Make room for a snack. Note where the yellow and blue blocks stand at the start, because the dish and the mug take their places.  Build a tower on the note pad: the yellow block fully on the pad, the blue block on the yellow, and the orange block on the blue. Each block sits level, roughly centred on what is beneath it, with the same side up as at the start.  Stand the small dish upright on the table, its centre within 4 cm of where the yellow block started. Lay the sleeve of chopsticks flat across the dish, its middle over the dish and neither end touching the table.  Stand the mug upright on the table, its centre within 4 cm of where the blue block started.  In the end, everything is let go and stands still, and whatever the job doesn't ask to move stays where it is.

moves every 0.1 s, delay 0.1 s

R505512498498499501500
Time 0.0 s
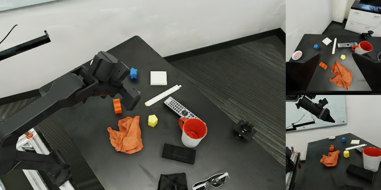C556 R488667371555566550567501426087

R509525497497498503500
R514540495495498504493
R517548494494497505493
R519552493494497505492
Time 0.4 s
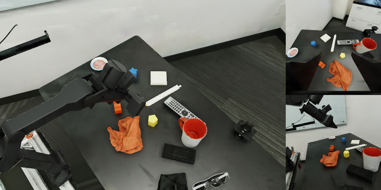C556 R492678369551571548569500427079

R520553492494497505500
R520554493494496506493
R520554492493496506500
R517549493494497505493
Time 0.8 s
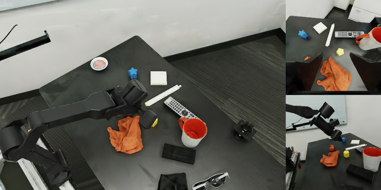C556 R500700366543579544572500431071

R515542494495497504500
R511530496497498503500
R508521497498499502500
R503510499
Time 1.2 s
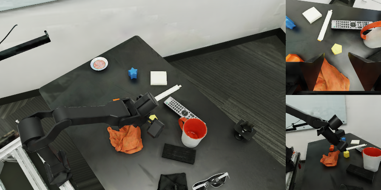C556 R505715363537584541574500433065

R501503500
hold
hold
R505512506
R510524512500501500500
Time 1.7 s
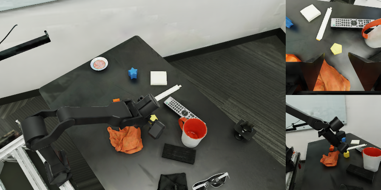C556 R506718363536584540574500433065

R511525512
R509520510
R507514507
R506511506
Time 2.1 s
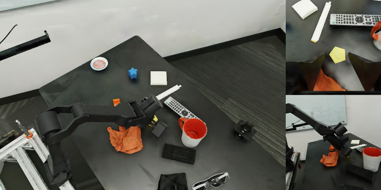C556 R509727367537584540574500433065

R503506503500501500460
R501502501500501500460
R500500500500500500472
R500500500500500500489
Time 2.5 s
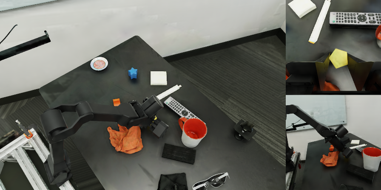C556 R510729368537584540573500432035

R500500500500500500490
R500500500500500500490
R500500500500500500490
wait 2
R500485500
R500469501
R503462522
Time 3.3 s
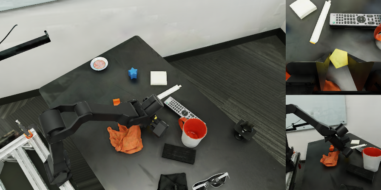C556 R510725369537584540573500432034

R505464542500499500490
R507475557
R508485562500499500490
R509492564501499500490
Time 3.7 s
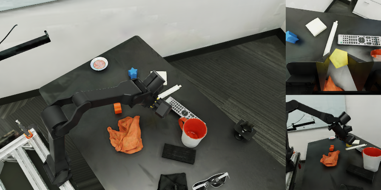C556 R513714386536584540575500433034

R508494564
R509496563501499500490
R509497564
R507506558500498500490
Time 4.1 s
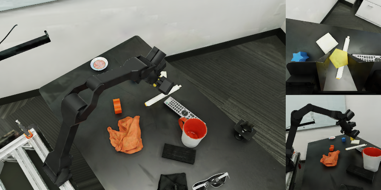C556 R517712412536584541576500435034

R507511551
R504518530
R502518514
R502512503
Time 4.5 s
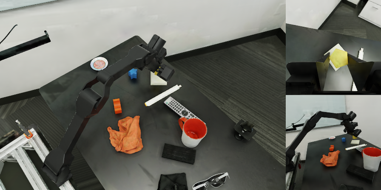C556 R518718429535584541577500436034

R501504501
hold
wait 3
R502507499
R503516498
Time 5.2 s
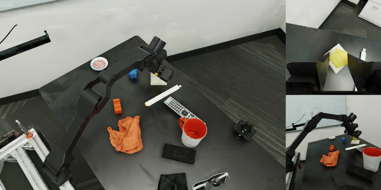C556 R519721429535584541577500436034

R502516498
R500512500
R500507500
R500504501
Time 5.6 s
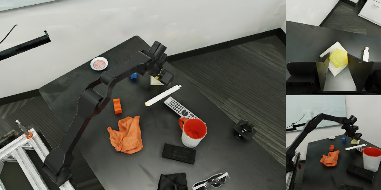C556 R520726428535584541576500435034

R500503500500499500530
R500502500500499500530
R500502500500500501522
hold
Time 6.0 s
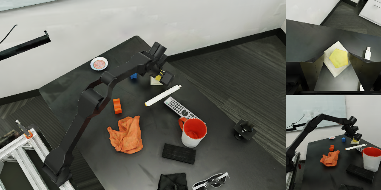C556 R520727428535584541577500436064

hold
hold
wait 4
R494488493
R489476486
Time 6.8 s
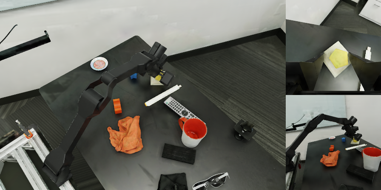C556 R519726428534584541577500436065

R473469485501500499500
R458469488502501498500
R445479496503502498500
R440487502503503498500
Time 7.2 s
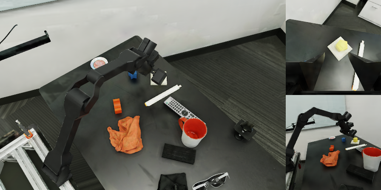C556 R507715423536583543576500435065

R444498507503503498500
R450502509504503497500
R472509508503503498500
R489513508
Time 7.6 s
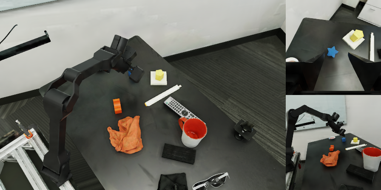C556 R486714426540580545574500432065

R500509504
R500503501
hold
hold
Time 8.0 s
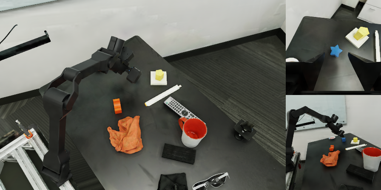C556 R485717428541580544573500432065

hold
R505512505
R510525510
R511527511500500499500
R509521509
R506515508
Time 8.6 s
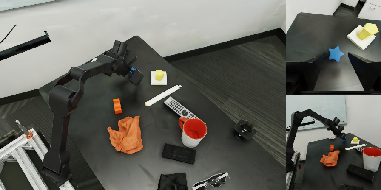C556 R488725431542579544573500431065

R505512506
R503506503500500500460
R501503501500500500460
R500500501501500500475
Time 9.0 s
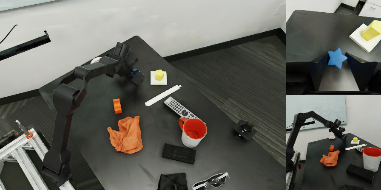C556 R489729432542579544573500431044

R500500500500500500487
R500501500500500500487
R500500500500500500487
hold
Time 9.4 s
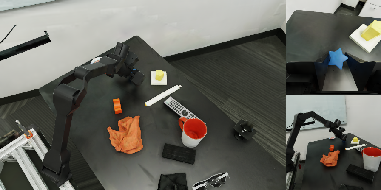C556 R490729433542579545573500431038

hold
hold
R501486500
R502472499
R518460497
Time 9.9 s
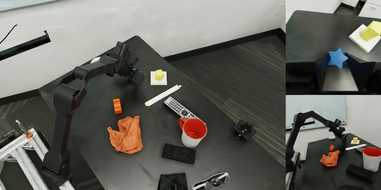C556 R490726432542579544573500431038

R534457495501498499490
R548464492
R553470493500497500490
R552483492499497500490
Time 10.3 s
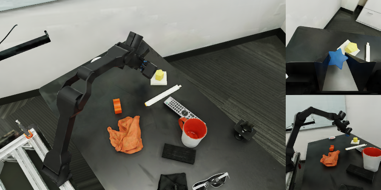C556 R504711431542579546574500433038

R548488493
R530501496500498499490
R514509499
R504509501
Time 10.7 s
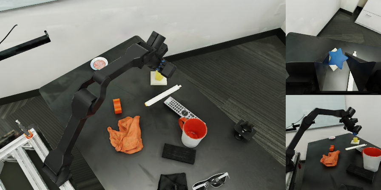C556 R521709428540579546576500435038

R501502501
hold
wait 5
R501508500
R502516500
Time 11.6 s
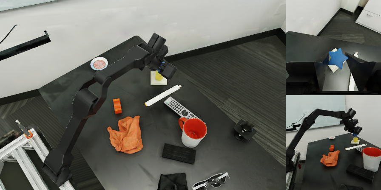C556 R521711428540579547576500435038

R501516500
R500512501
R499507500
R499505500
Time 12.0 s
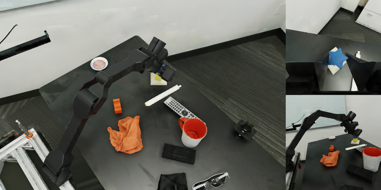C556 R521716428540579547576500435038

R500504499500500501527
R500501500500500501527
R500501500500500500520
hold
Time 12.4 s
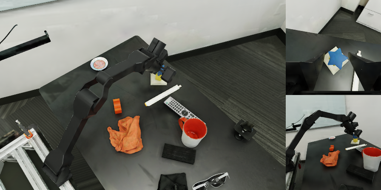C556 R521717428540579547576500435064

hold
hold
hold
R494486493
R488474485
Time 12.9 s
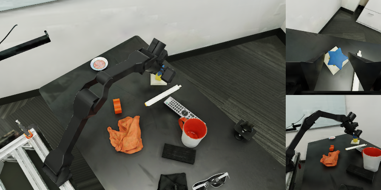C556 R521716428540579547576500435063

R494468466500504502500
R502470450500509503500
R514478439499511503493
R520484438500510503493
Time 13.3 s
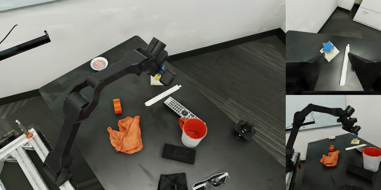C556 R520704413541580544571502429061

R523489437500510503494
R525490437500511503500
R524491438500511503493
R524491438500512503500
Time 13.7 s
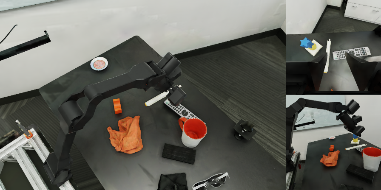C556 R530699387544582537559505419050

R525490437500512503492
R525490437499512503500
R525490438499510503494
R525491438500509503500
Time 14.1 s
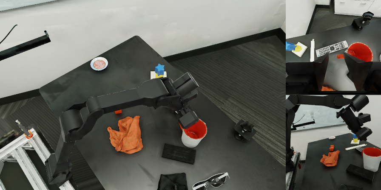C556 R540694362546584529544507411041

R524497443500510503495
R523501447500511503500
R517508467500509502500
R511514483500506502500
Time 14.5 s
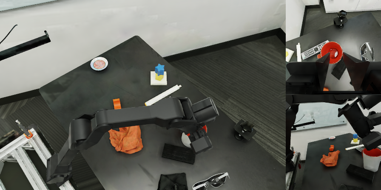C556 R549694340547586523531508405035

R505510496
R501504499
hold
hold
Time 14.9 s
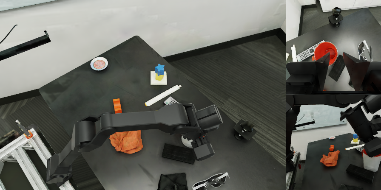C556 R551697337546586521528509404035

hold
R504514502
R507527503
R507530503
R505525502
R505517501
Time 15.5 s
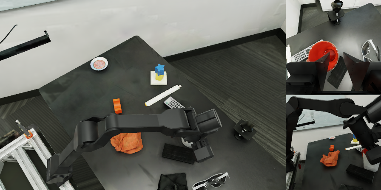C556 R553706338546586521528509404035

R504513501
R502507501500500500464
R500504501500500500464
R500502500500500500479
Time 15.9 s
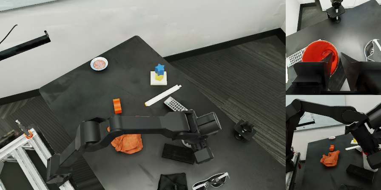C556 R554710338546586521528509404014

R500502500500500500493
R500501500500500500493
R500501500500500500493
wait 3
R499486500
R498470501
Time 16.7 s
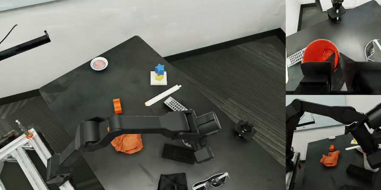C556 R554710339546586521528509404007

R488463518500495500493
R480463534501490498493
R472476547501487499493
R470486550501488499493
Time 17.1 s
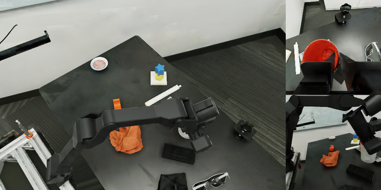C556 R548699347543587524536508407007

R469493551500489499493
R469495552500489499493
R469495551501488499493
R469496551501487499493
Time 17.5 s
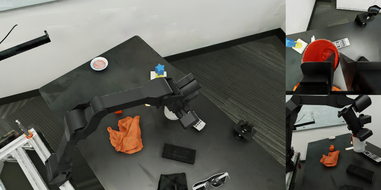C556 R536697368539587531550508414007

R469496550501488499493
R469496551501488499493
R468496551501488499493
R469495551501487499493
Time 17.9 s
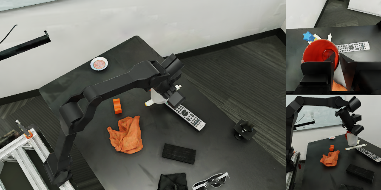C556 R523697388533587538565508424007

R469495551501488499493
R468495551501488499493
R468497551501489500493
R469499551501489500493
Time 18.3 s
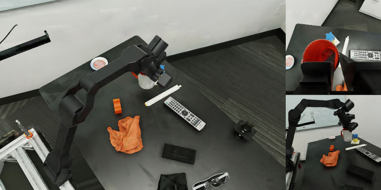C556 R510697409526587543577508436007

R472506546501488499493
R474512542501487499493
R485514526501491499493
R494515512501495499493
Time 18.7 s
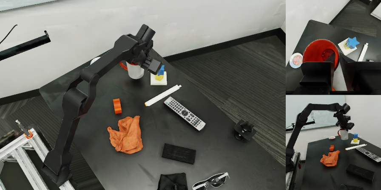C556 R499702426519587546586509450007

R501507503
hold
R500494502
R499494501
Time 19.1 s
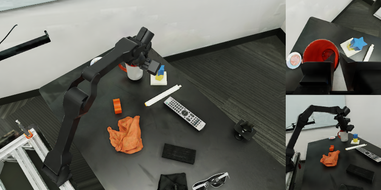C556 R499706427518587547587508452007

R500495501
R500497501
hold
hold
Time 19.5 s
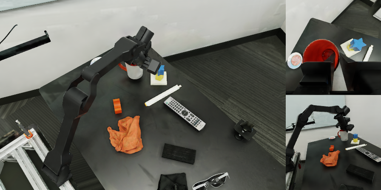C556 R499705428518586547587508452007

hold
R500506500
R499513500
R499513501
R499510500
R500505500
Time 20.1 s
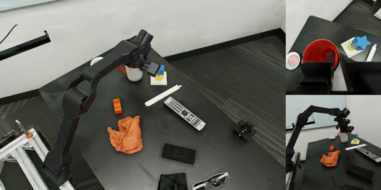C556 R498709428518586547587508452007

R500503500
R500501501500500500527
R500501500500500501527
R500500500500500500523
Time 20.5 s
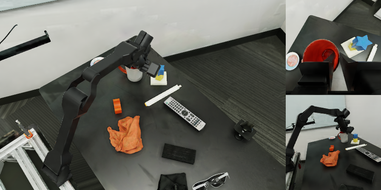C556 R498710428518586548587509452022

R500502499
R500503500
hold
hold
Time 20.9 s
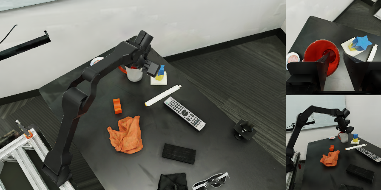C556 R498710428518586548587509452034

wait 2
R495487492
R491474484
R475470483498500500510
R461475486496499501510
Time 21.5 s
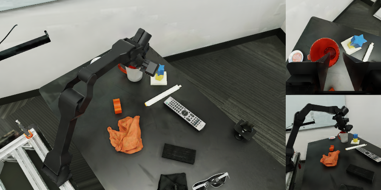C556 R495703424518586548587508452036

R445495500495498501514
R441513510495498500507
R439523517494498500515
R440523518495498500509
